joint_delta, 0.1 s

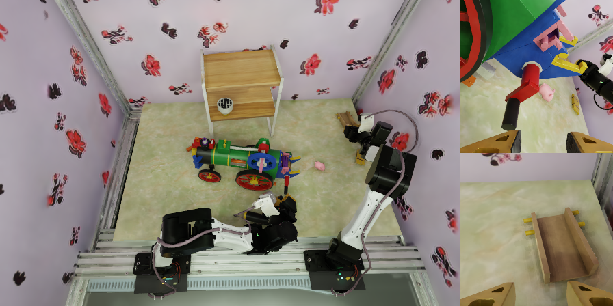R joints -27 128 76 24 -28 -12, 547 -500 66, 91 6 -42, 5 -100 -3, 31. L joints -86 112 57 33 -59 -70, 189 -136 134, 90 -39 -20, -10 -64 76, 30. Camera -129 44 961, 53 1 -85, -1 -100 -2

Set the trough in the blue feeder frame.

R499533495558482487499 L500500500500500500499
